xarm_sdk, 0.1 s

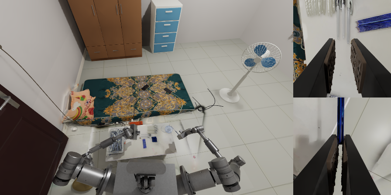R 460 -368 119, 19 24 -95, 58 -81 -9, 4. L 454 97 151, 24 -34 -91, -97 -3 -24, 17. Camera -87 4 1498, 62 1 -79, 3 -100 1
right.set_servo_cartesian([459.7, -368.1, 119.3, -174.8, -16.9, 33.9])
right.set_gripper_position(42)
left.set_servo_cartesian([454.4, 97.1, 151.2, -165.0, -19.4, -93.2])
left.set_gripper_position(182)

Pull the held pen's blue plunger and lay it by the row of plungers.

right.set_servo_cartesian([460.1, -363.7, 119.3, -174.7, -17.0, 34.0])
right.set_gripper_position(0)
left.set_servo_cartesian([437.6, 131.9, 186.9, -164.6, -19.0, -93.3])
left.set_gripper_position(177)
